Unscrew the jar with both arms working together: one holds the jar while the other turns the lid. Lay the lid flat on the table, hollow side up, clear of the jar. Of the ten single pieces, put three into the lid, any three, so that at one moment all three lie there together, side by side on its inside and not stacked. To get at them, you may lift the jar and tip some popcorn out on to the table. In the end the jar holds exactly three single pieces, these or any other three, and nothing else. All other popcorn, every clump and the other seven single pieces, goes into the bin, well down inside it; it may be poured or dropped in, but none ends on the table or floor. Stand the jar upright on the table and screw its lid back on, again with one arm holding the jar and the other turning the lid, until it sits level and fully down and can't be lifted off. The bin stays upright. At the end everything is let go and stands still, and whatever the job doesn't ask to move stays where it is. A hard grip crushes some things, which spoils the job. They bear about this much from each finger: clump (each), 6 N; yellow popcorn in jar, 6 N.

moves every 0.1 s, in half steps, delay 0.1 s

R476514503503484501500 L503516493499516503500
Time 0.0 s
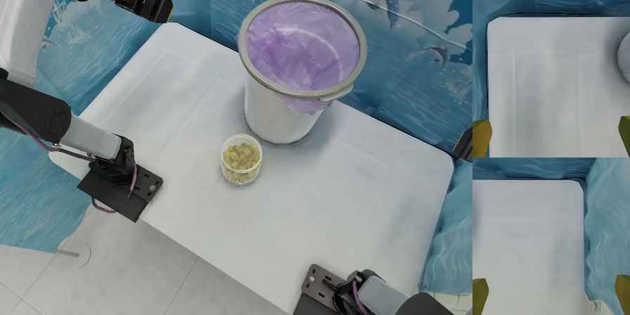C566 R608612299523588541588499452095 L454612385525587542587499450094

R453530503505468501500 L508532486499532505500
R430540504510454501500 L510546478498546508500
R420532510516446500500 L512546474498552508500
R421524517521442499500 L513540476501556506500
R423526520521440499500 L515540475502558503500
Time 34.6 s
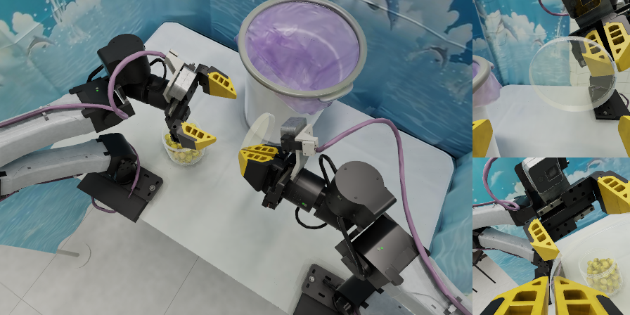C566 R502615303418516556557542571004 L494618325594507467467501406094

R496564498468500454500 L435534548499464549500
R498568497467502452500 L433530547503462547500
R500568496467502452500 L432526545503464545500
R501564495470502453500 L430526542502464546500
R503562493470502453500 L429526545501464544500
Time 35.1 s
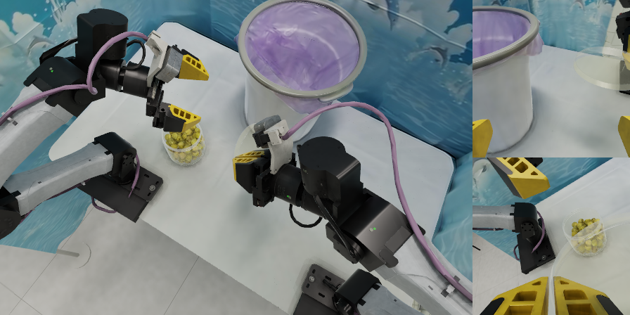C566 R500626304427548549567539563004 L483619336595531494494498400094

R505560492470500453500 L428526543498464543500
R505558492470500453500 L426526544494464541500
R507558491470500453500 L425524542492464537500
R506558490470500453500 L423522543489464537500
R507562489470500453500 L424522541487464533500
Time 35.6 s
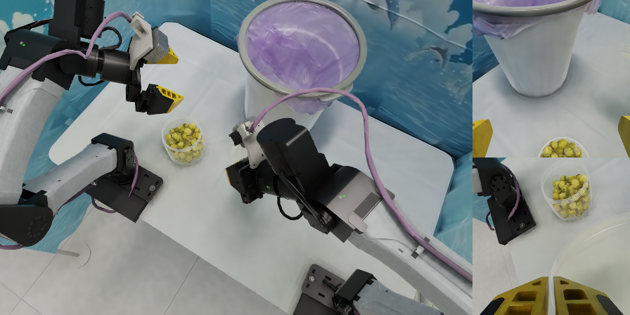C566 R498638304444574537577530557004 L470622348583553519524497403094

R507564489470500453500 L424518541486466532500
R509572488470500453500 L424518541485464530500
R509578488469500451500 L424516541484464528500
R511584487470500453500 L427514541484464528500
R511586487472502454500 L429512540486464527500
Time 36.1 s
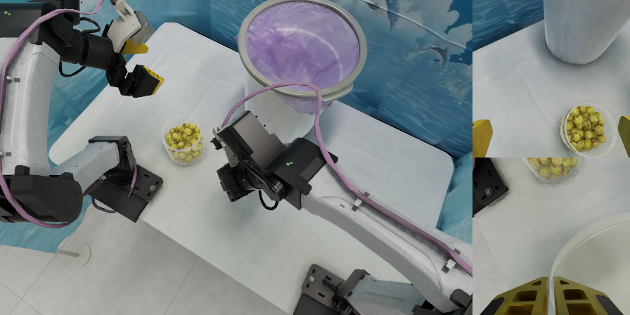C566 R497653304466592521583519553004 L455624359565568534550495414094

R513562487479502464500 L446508530489474521500
R512560488481502467500 L447508529489472521500
R509562492481502467500 L445506533488468519500
R505562492482502469500 L447504532490470518500
R506574490479502468500 L443504536490466518500
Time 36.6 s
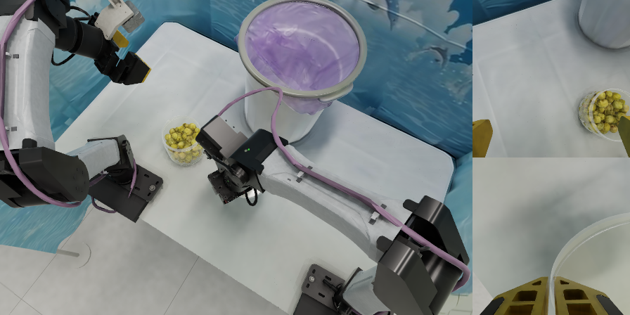C566 R497668304485599508585508552004 L446627366549579538564497424094

R509572488480504470500 L444504538491466517500
R508564490483504471500 L445500540494468517500
R510542489487504478500 L457496530497474514500
R508532490493502484500 L472494519501484509500
R509526492496502489500 L483492510503490505500
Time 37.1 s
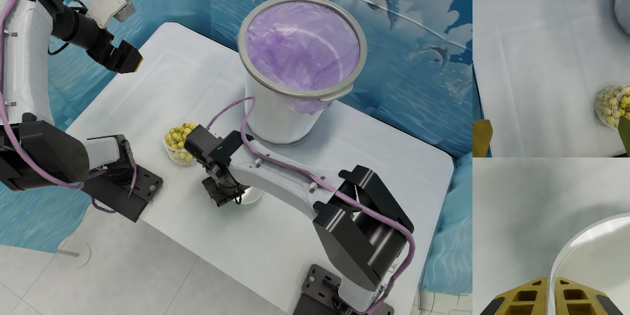C566 R497680304497600500586503552004 L439629372536585538575497434094

R509532492496502489500 L489490504504492502500
R512530488494504490500 L490490503504494502500
R514532485493504488500 L492490502503494501500
R516530484493502488500 L495490503
R516530484494502490500 L497490502
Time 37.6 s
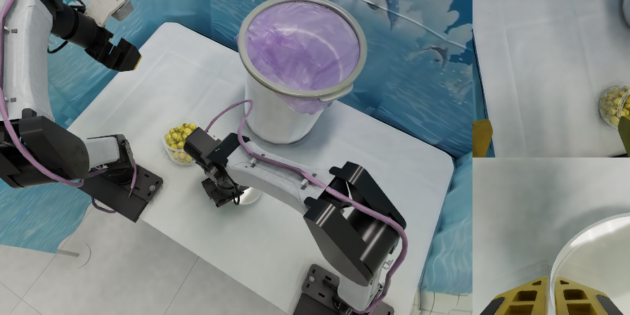C566 R496684305497600501586502552004 L437628372534585539577499436094

R518532483493502488500 L500494500
R518530483493502488500
R516530484494502490500
R516526484494502490500
R518520483493502488500
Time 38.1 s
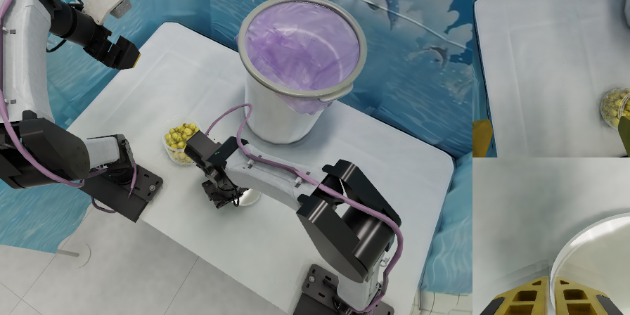C566 R496687304497600501586502552004 L437627372534585541578499437094

R516514484493502488500
R516512484493502488500
R516510484494502490500
R516510484494502490500
R514508485494502490500
R513506487495502491500
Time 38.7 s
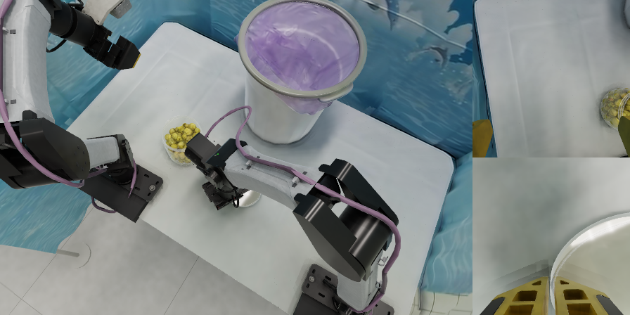C566 R496689304498600500586501551004 L437627372534585541578499437094

R511504491496502493500
R507500496
R503498498
hold
hold
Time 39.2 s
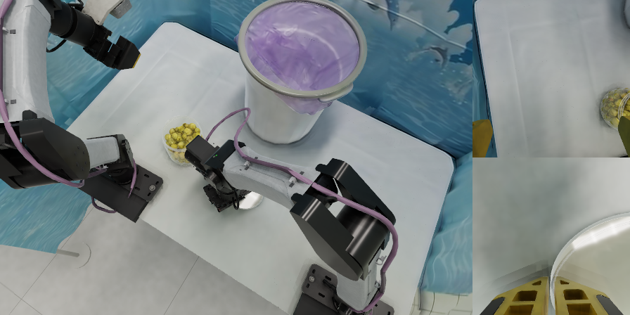C566 R498689303501600499586500551004 L437627372534585541578499437094

hold
hold
hold
hold
R497500502
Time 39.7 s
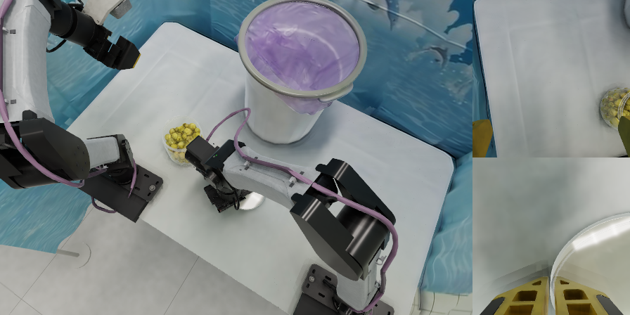C566 R498689302502600498586499551004 L437628372534585540578499437094

R495500503
R495500503
R497480502501500502540
R497462502501500502540
R495432508505494509540
R494408510511488514540
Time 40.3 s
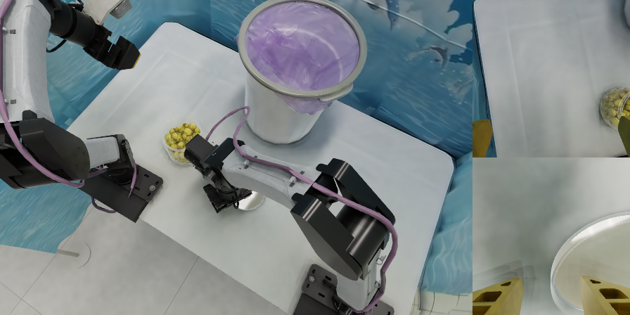C566 R498687303503600498586499551050 L437628372534585540578499437094

R495410515519480524540
R491418520526472531526
R490438522529466534510
R494458525529464534500
R488464530532462534500
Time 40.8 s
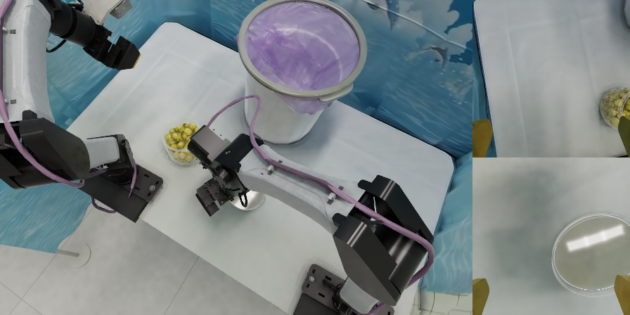C566 R498675304489599508578503562094 L437628372534585540578499437094

R481458535534462538500
R476450538536460541500
R474446539539460542500
R473446537540460544500
R472446535540458544500
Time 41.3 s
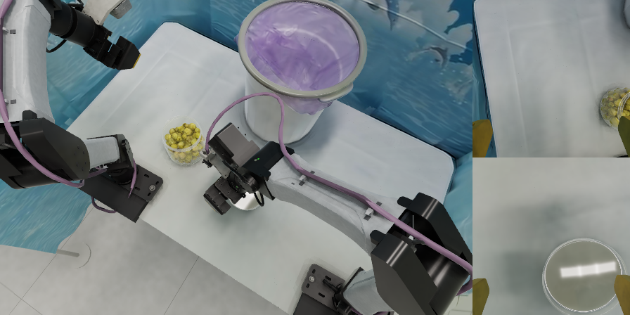C566 R497671308469593518564506577094 L437628372534585540578499437094

R470446536541460545500
R470446539542462547500
R468448540542468552500
R467450543544472555500
R466452544544478558500
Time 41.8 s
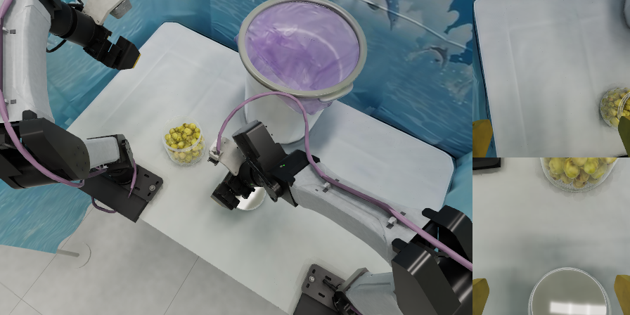C566 R496670313446580525549506587094 L437628372534585540578499437094

R465450547546482561500
R462448550547486563500
R463448552545490564500
R465454551545492564500
R470454551542494563500
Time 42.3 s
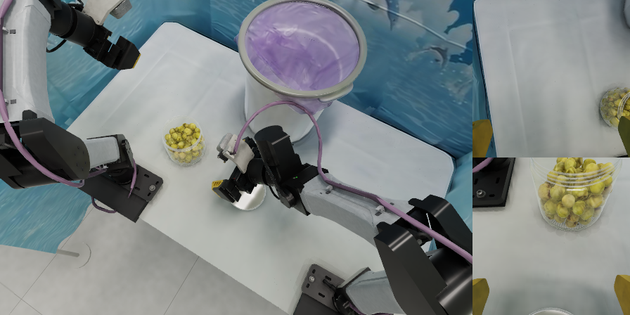C566 R493671320425557533544506590094 L437628372534585540578499437094

R473446549543494565500
R475436548544496567500
R475432545547496567500
R478430541547496567500
R472426535542496554500
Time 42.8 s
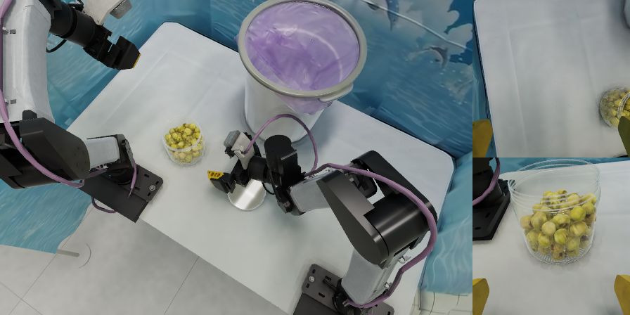C566 R489676329413528540543508590094 L437628372534585540578499437094

R466414532538496540500
R463404527535498531500
R468420521528498523500
R478450506518498515500
R483470503513500511500
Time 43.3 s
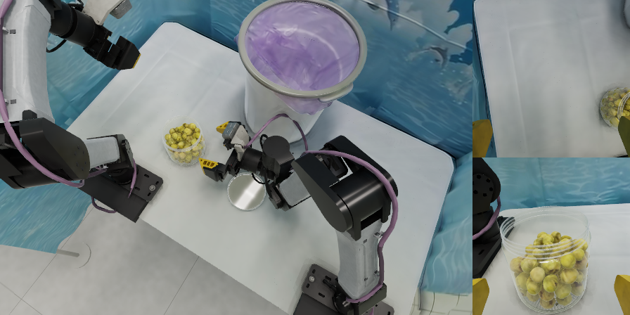C566 R483669334409510541541504591094 L437628372534585540578499437094

R487474505512502509500
R484472507512502509500
R484470507511500507500
R485470509511500507500
R490474506509502507500
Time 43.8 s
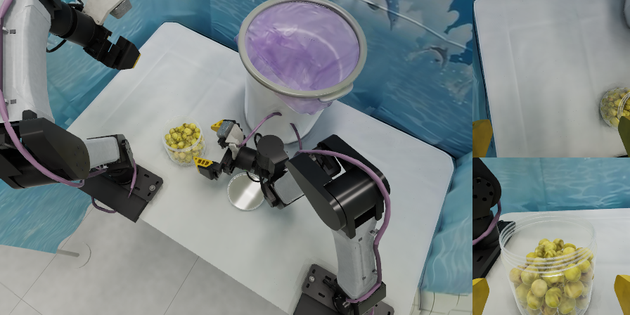C566 R480668336409508541541503591094 L437628372534585540578499437094

R495482503508502505500
R497486499505502504500
R500486500506500506500
R500486500506500506500
R500484500508500505500
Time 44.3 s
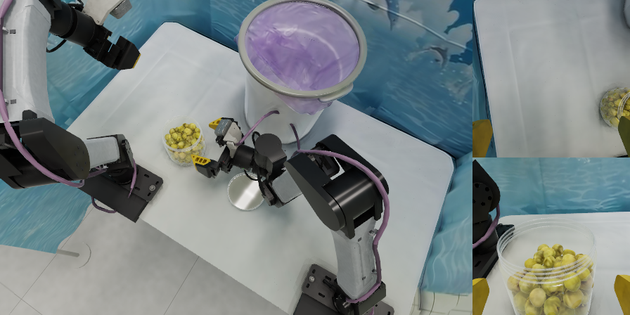C566 R479668336409508541542504591094 L437628372534585540578499437094

R500480500508500505500
R500480500508500505500
R500482500507500503500
R500486500
R500492500
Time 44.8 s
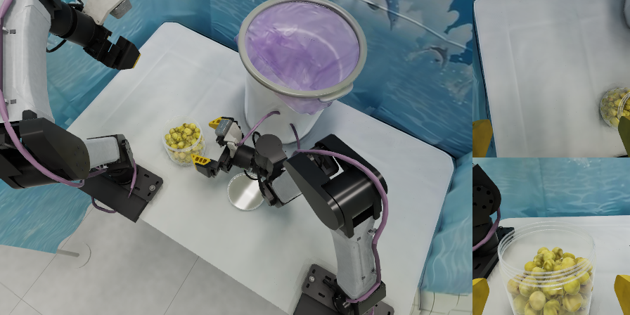C566 R479666336409505541542502591094 L437628372534585540578499437094

R500494500
R499494498
R499494498
R500494500
R500496500
R500496500
R500496500
R500496500
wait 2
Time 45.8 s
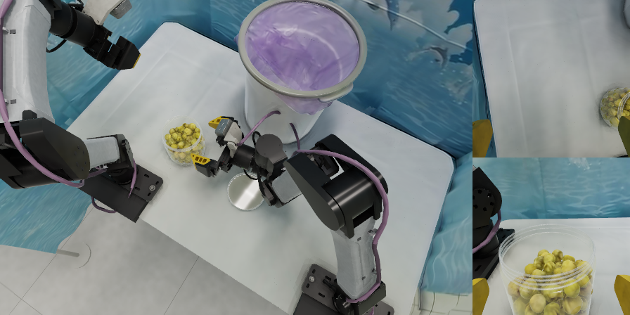C566 R479665336409504541541501591094 L437628372534585540578499437094

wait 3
R492506502
R484508505
R476508507
R472510512
R474516515
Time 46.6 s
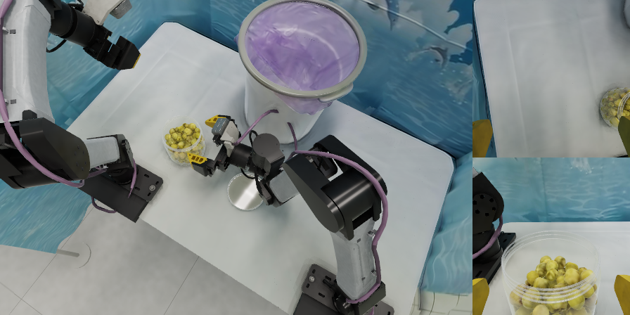C566 R476663336409503541541500591094 L437628372534585540578499437094

R475526517
R477534516493502497500
R480540514492502495500
R484540512492502495500
R484538512492502495500
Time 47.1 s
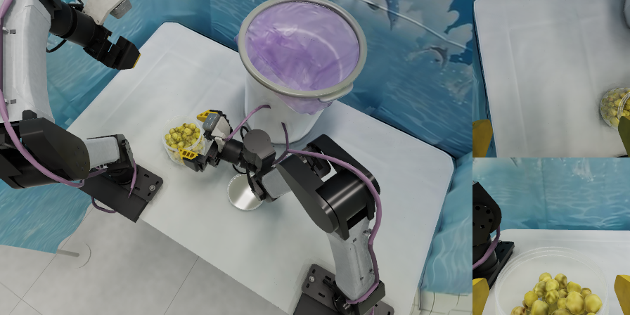C566 R471662338409501541541499591094 L437628372534585540578499437094

R484536512492502495500
R484536512492500495500
R489538509492500495500
R493538509492502495500
R496540505492502495500
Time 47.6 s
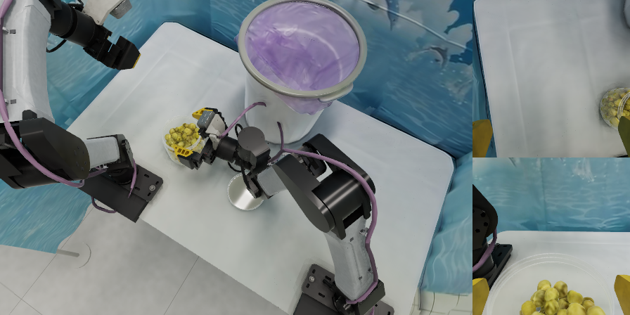C566 R469662340409501541541499591094 L437628372534585540578499437094

R498538504492500495500
R499536505493500497500
R499536505493500497500
R500534504493500497500
R504534500492500495500
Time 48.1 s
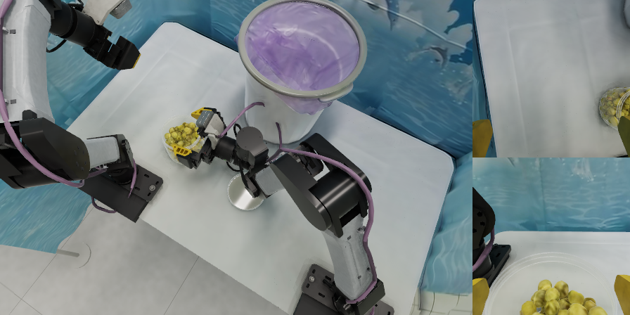C566 R468663341409500542542499591094 L437628372534585540578499437094

R503532498491500493500
R503532498491500493500
R503532498490500492500
R503530498493500492500
R503530498492500491500
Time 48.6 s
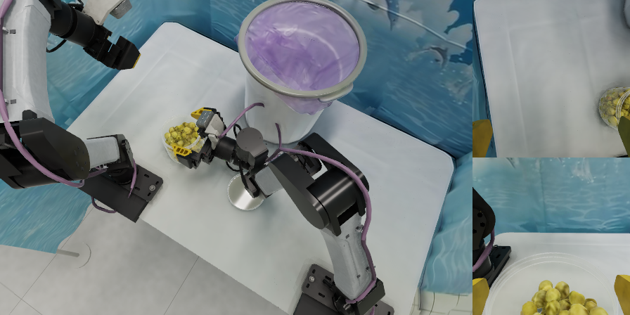C566 R468663340409499541541500591094 L437628372534585540578499437094

R502528496493500492500
R503526498493500492500
R502524496494500494500
R503524498494500494500
R502524496494500494500
R502524496494500494500
R502524496494500494500
R502524496494500494500
R502524496494500494500
R502524496494500494500
R503524498494500494500
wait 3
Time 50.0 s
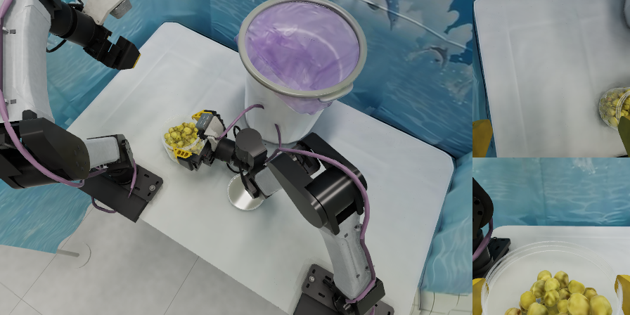C566 R468666340409503541541499591094 L437628372534585540578499437094

hold
hold
R501500497497500499488
R501500497497500499488
R499500498497500499490
R502500499497500499490
R502502499497500499490
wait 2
R499490498
R499478498
R502452499
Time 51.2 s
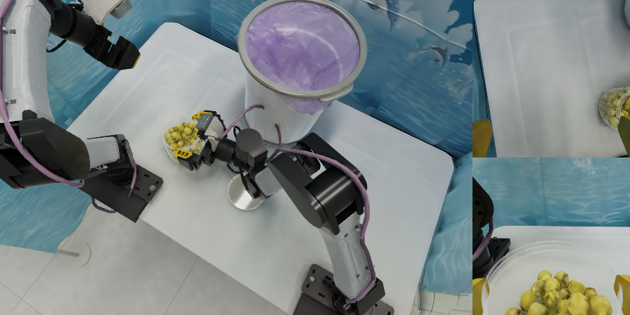C566 R468666340409503541541499591093 L437628372534585540578499437094

R503426498
R522414482506500490490
R536406467513500483490
R533408469521498485490
R538406470532498483490
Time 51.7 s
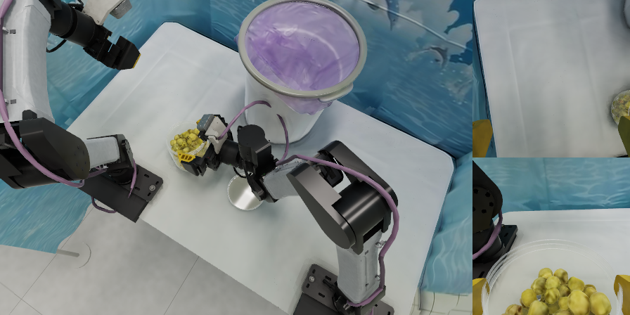C566 R473664333411521540541503591093 L437628372534585540578499437094

R545406471541498483490
R543406474541498487490
R545404473544498483490
R547402474547496481490
R540402481546496487490
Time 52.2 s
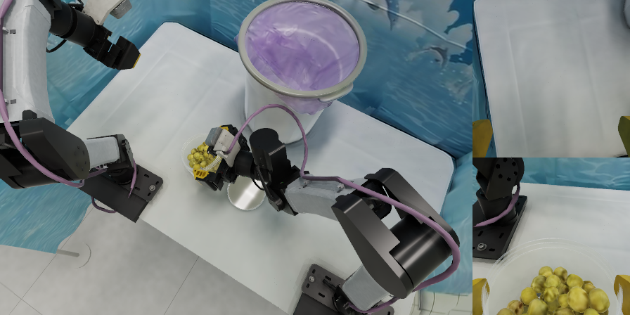C566 R484663323415537538537491592093 L437628372534585540578499437094

R544402481548496483490
R548402483552496478490
R535402493550496486490
R540406497551496484490
R543412502550496479490
